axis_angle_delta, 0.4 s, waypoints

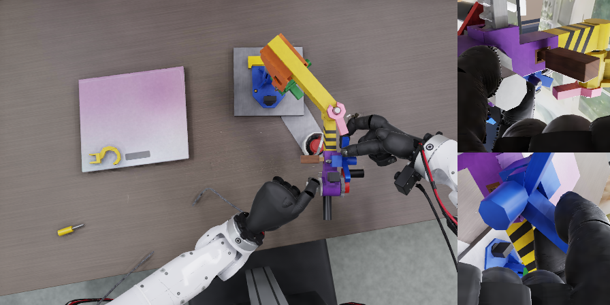R 398 -173 263, 22 98 2, -49 9 87, 7, tips 18 -133 189, 17 -154 186, -2 -123 118, 10 -123 107, 23 -120 99. L 327 -113 216, 13 -96 -23, 68 -9 73, 17, tips -17 127 194, -18 153 192, -27 122 117, -12 121 111, 6 120 104. Camera 347 50 1167, 8 -1 -100, -16 -99 0

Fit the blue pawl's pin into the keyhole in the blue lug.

right position: -0.7 0.1 0.8; rotation: -0.14 -0.99 0.03 16.9; gripper: 0.0; little: 0.0 0.0 0.0
left position: 0.0 0.0 0.0; rotation: -0.94 -0.31 -0.13 0.1; gripper: 0.0; thumb: -0.1 -0.1 0.0; index: 0.0 0.1 0.0; middle: 0.0 0.0 0.0
